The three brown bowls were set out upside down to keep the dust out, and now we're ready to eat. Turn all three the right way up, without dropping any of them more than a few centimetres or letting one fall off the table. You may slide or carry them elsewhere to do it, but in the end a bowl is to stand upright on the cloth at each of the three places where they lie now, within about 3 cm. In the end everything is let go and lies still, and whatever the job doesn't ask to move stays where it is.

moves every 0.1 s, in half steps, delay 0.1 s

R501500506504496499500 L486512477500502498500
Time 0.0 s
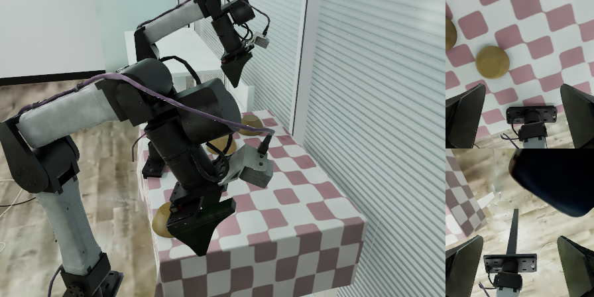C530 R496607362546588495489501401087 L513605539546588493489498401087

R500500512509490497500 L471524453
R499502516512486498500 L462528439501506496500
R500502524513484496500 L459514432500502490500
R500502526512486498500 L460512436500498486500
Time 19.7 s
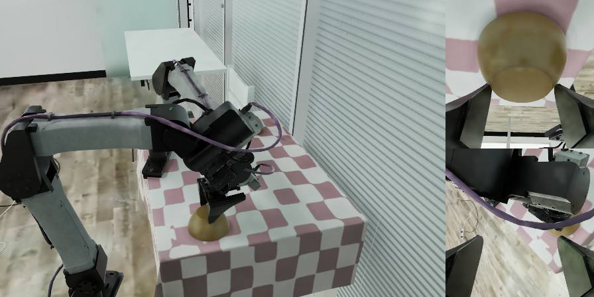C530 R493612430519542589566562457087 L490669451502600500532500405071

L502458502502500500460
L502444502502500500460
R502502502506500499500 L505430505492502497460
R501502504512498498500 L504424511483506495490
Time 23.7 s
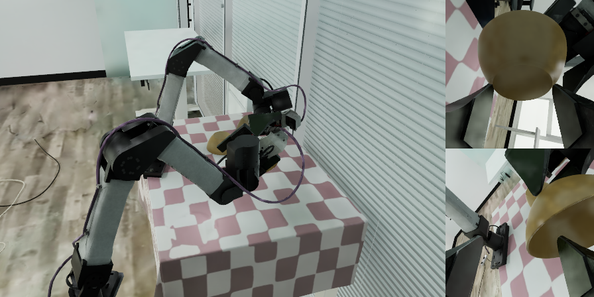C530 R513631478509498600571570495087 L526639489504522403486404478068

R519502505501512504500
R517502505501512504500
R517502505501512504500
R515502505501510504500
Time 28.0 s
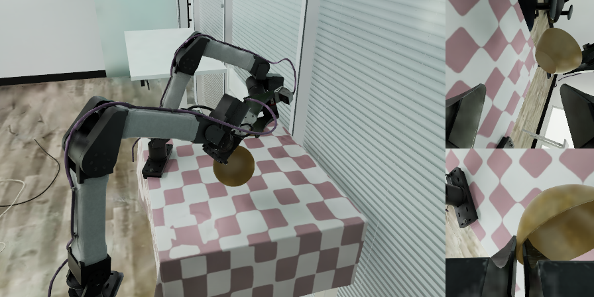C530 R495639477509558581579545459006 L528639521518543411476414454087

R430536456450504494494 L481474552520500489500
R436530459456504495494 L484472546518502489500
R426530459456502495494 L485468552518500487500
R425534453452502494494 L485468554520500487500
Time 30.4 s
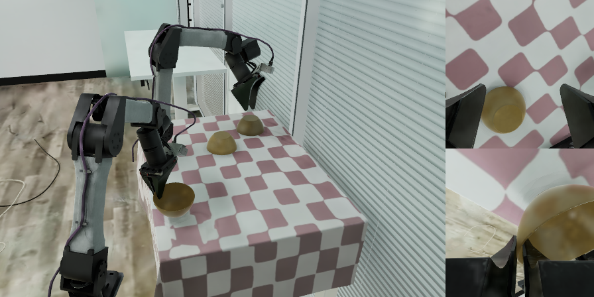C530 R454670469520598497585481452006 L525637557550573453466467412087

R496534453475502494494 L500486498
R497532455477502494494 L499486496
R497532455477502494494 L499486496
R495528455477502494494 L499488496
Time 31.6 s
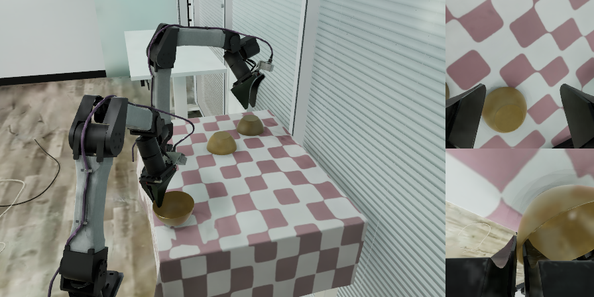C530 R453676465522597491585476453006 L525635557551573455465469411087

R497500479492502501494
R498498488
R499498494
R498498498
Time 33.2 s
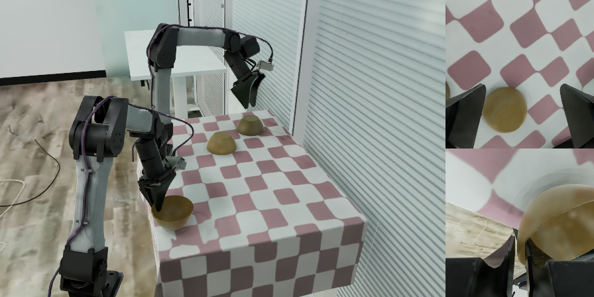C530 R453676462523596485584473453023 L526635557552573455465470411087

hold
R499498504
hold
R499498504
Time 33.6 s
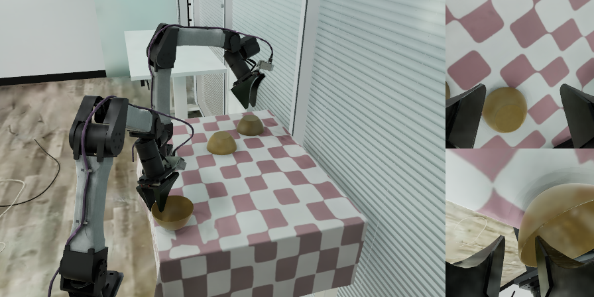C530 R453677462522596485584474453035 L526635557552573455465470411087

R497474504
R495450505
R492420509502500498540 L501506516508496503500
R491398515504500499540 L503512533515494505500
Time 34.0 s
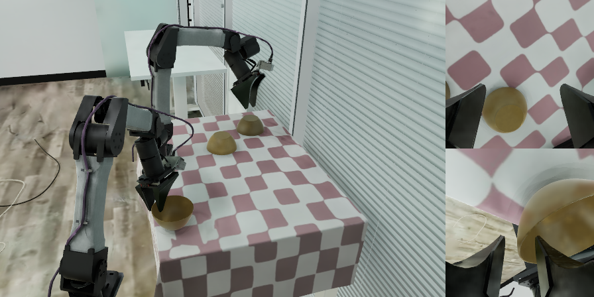C530 R452675462521596484585474454043 L526635557552573455465470411087

R490392511504500499535 L503516545519492505500
R488410500502500498512 L503526565521492506500
R489430492500502498507 L506536584519492505500
R491446490 L507542601521492506500
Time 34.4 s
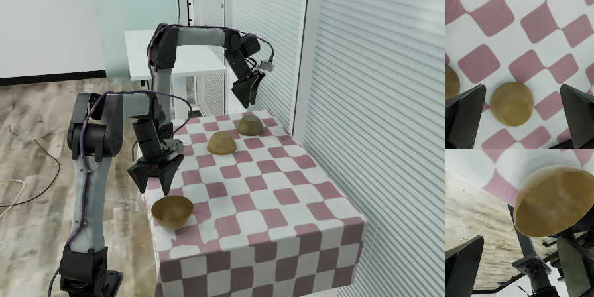C530 R452662464522597486585474454086 L526636562551577462468476408087

R495458495 L504534582516494503500
R496464499 L505534580518496501500
R496468501 L508534583518498499500
R497466504 L510540599518498501500
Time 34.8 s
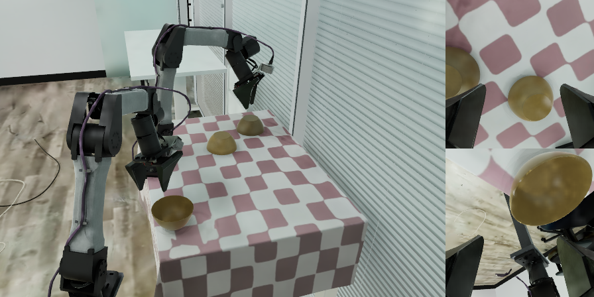C530 R451659463521596483585473454086 L526640572550581469473481406087

R499468506507500497500 L507534580514498500500
R499470506507500497500 L505538580516498501500
R499474506506500499500 L505540580518498501500
R499472506507500497500 L507544590518498501500
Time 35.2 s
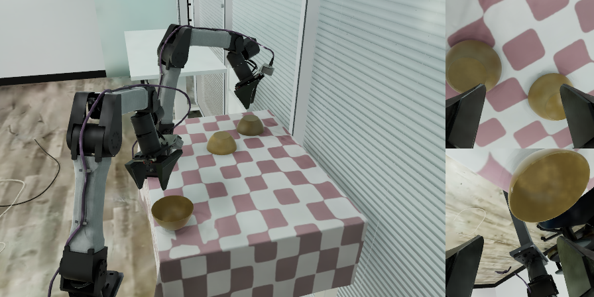C530 R451658463521596483585473454086 L527645583550583474475486404087

R499474508507500497500 L505542580516498501500
R499476506507500497500 L501544565514498500500
R499478506507500497500 L502542551514498500500
R499478506507500497500 L501544545512498500500
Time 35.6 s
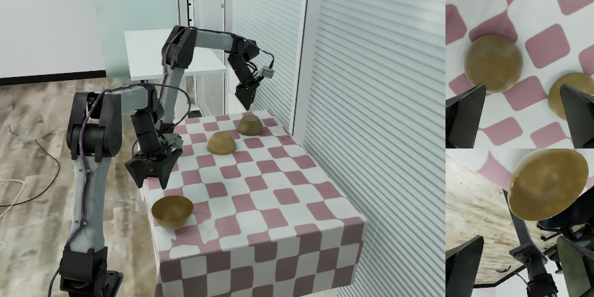C530 R451657463521596483585473454086 L528649592550584480476491403087

R501480506507500497500 L497550540510498504500
R501484504 L492552535507498505500
R502490502 L489552531505498505500
L487550526505498505500
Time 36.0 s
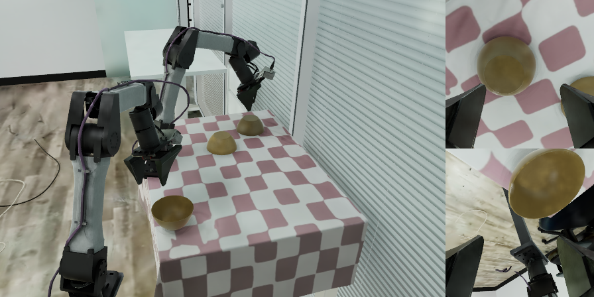C530 R451654463522597486585474453086 L530652596551585484477496403087

L487548526505498505500
L489548527503498505500
R502504500 L488548524503498507500
R502504500 L486544520501498506500
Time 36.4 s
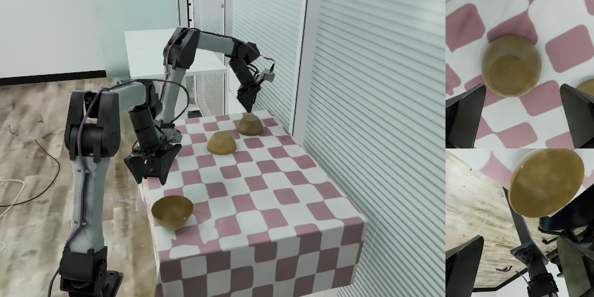C530 R451654463522597486584474453086 L530655598551585487478498403087

L485538516501500506500
L486534514
L486534512
L484534511
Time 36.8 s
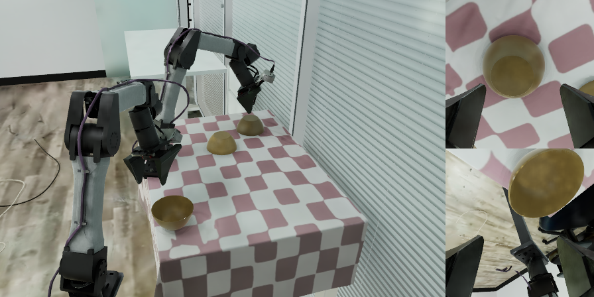C530 R451654463522597486584474453086 L530655598551585487477498403087

L484532511
L486528510
L493518507
L498506502
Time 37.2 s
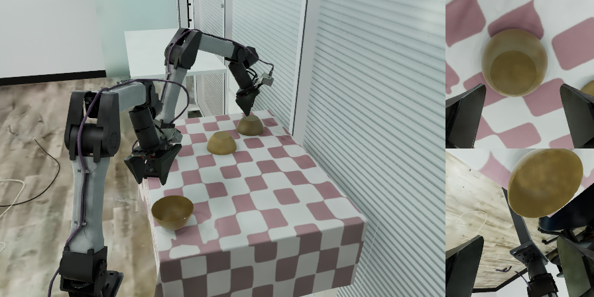C530 R451654463522596486584474453086 L528659600549586487478497402087

L500500500
hold
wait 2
L502512502
L505524505
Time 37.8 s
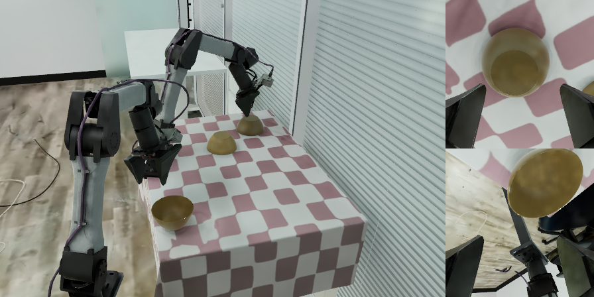C530 R451654463522596486584474453086 L528660600549586487478498403087

L505532507500498500500
L507532509
L505528509
L506522511
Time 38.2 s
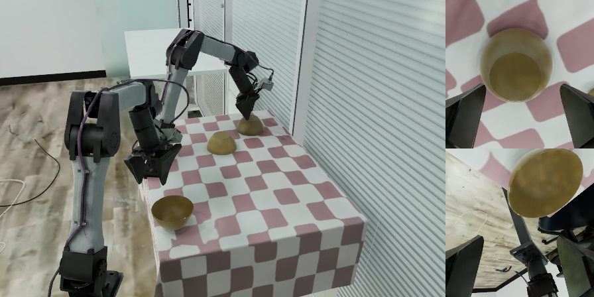C530 R451654463522596486584474453086 L529664600549586487478498403087

L505520509
L505520509
L503522507
L503516505
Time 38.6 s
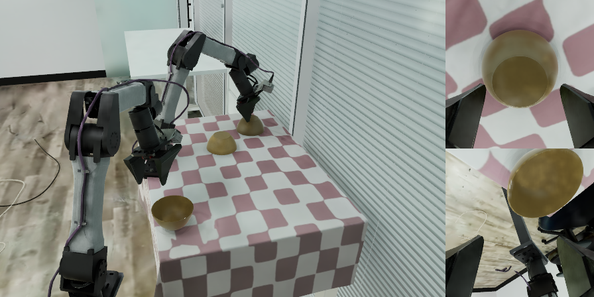C530 R451654463522596486584473453086 L529666601549586487478498402087

L502512502
L502506502
L500504502
L500506500
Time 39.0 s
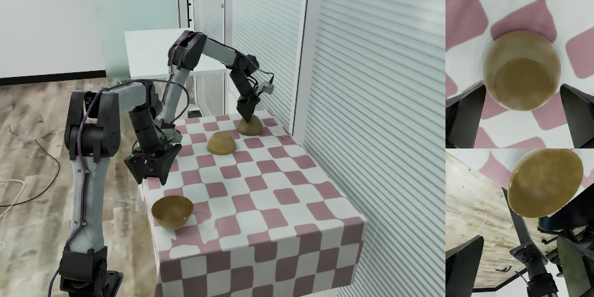C530 R451654463522596486584473453086 L530668602549586488478499402087

L498506500
L500504500
hold
hold
hold
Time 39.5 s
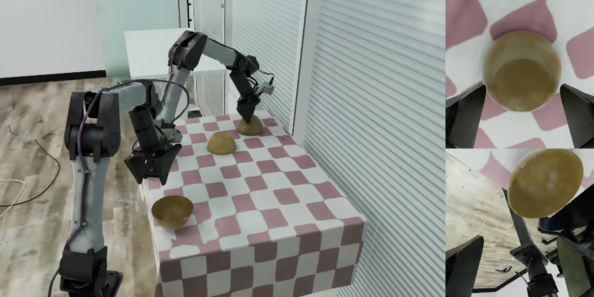C530 R451654463522596486584474453086 L530668602549586487478498402087

hold
hold
L500498502500498498460
L500498502500498498460
L500498500500498498460
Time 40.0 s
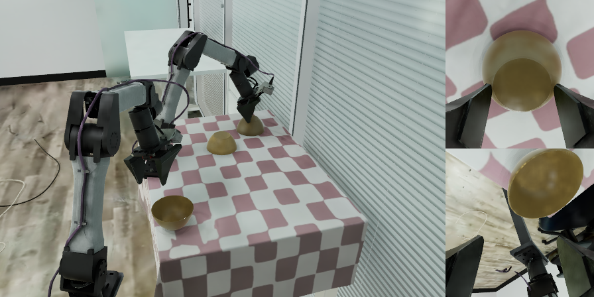C530 R451654463522596486584474453086 L530668602549586487478498402071

L500502500500500500460
L500502500500500500460
L500502500500500500460
L500498500
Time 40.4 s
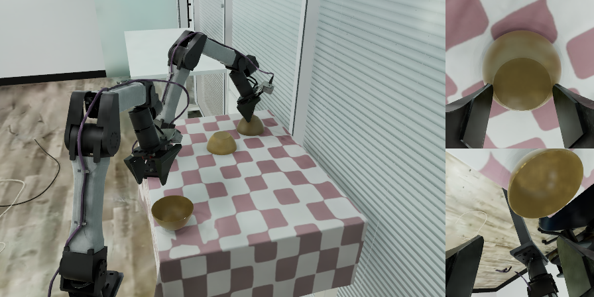C530 R451654463522596486584474453086 L530668602550586487478498402069

L498490500
L498480500
L500470500
L500454500
L502438500
L497422491
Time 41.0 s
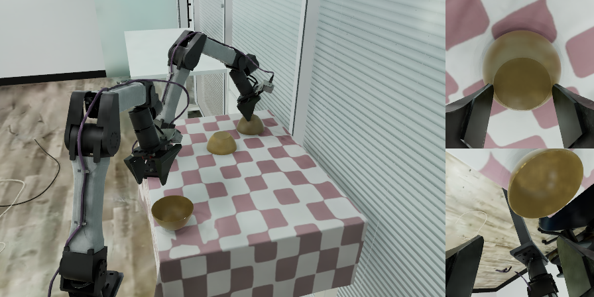C530 R451654463522596486584474453086 L530666602549586487479498402068

L491412480
L477414454500510500490
L469408432502516498490
L466408423503522494490
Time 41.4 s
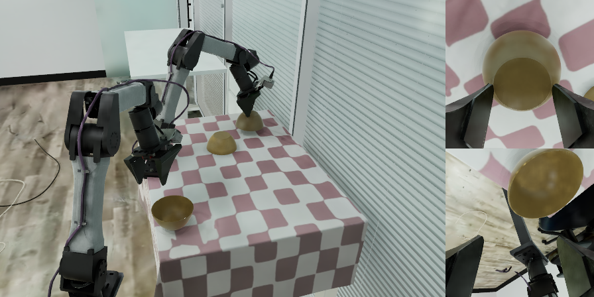C530 R451654463522596486584474453086 L528661601548587486478496402068

L463424407503524494490
L461446394501526496490
L460460388498526498490
L473462416499522496490
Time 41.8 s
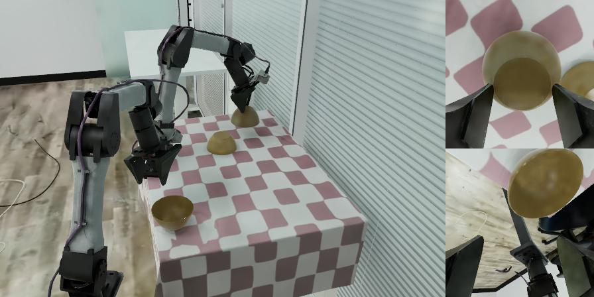C530 R451654463522596486584474453086 L523653590547587484471498404068

L475462421499520494490
L472464416499520494490
L465466397499522494490
L477462417499518492490
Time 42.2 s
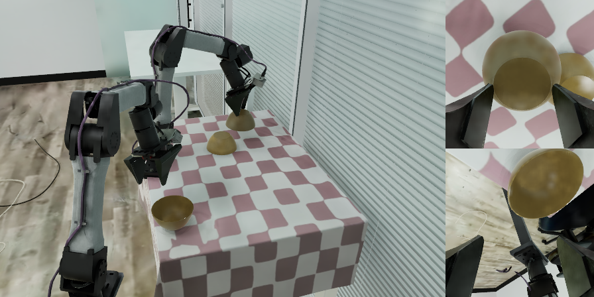C530 R451654463522596486584474453086 L517651578544587480463497407068

L475464419499516492490
L470472416497516493490
L460478398497518495490
L473474420497514493490
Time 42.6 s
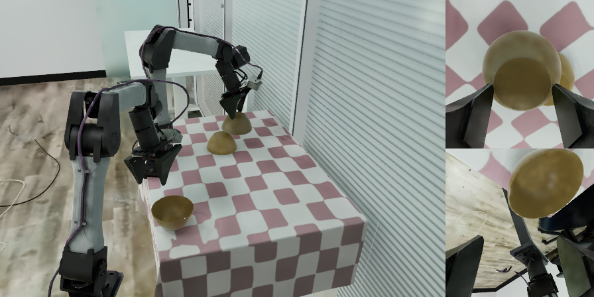C530 R451654463522596486584474453086 L513650569543587478457498410068

L472474422497512493490
L469478420497510495490
L460484402497512495490
L470480426499510496490
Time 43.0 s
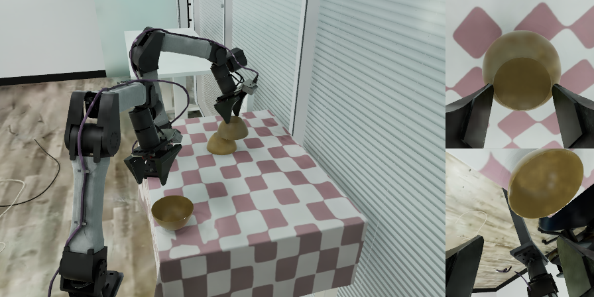C530 R451654463522596486584474453086 L509649558542587474451498413068

L469482432499508496490
L465488429498508498490
L456494411498510498490
L467486434501506496490
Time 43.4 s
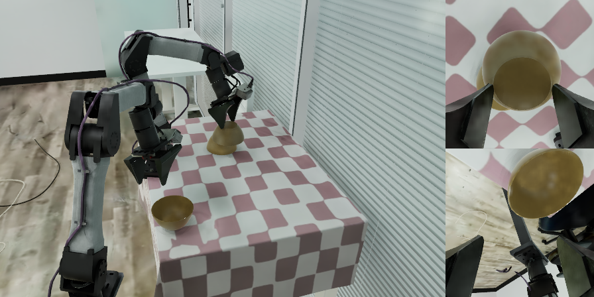C530 R451654463522596486584474453086 L504649547541587471446497416068

L470488436501506496490
L469494434501506496490
L459500416500510498490
L471492440501506494490
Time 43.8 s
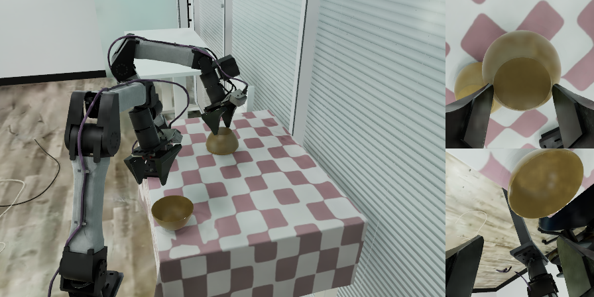C530 R451654463522596486584474453086 L499650536538587468440497420068

L477492445499504492490
L475500441499504492490
L468506424499510492490
L479496444499506492490
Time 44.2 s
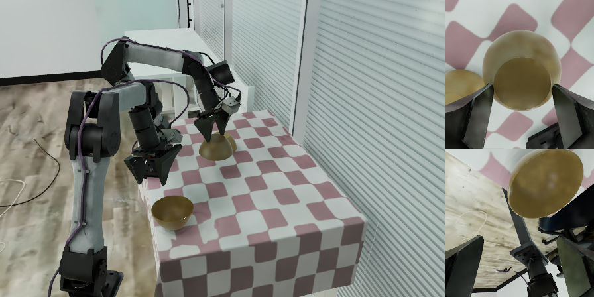C530 R451654463522596486584474453086 L494652525535587466435497424068

L485500447499504492490
L485508443500506490490
L477516429498512489490
L480522438496510489490
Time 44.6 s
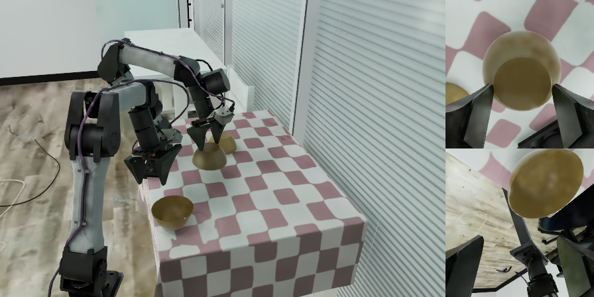C530 R451654463522596486584474453086 L488655515531588464429496430068

L492522450496506487490
L500522462496502487490
L509518471494500485490
L515514480494498485490
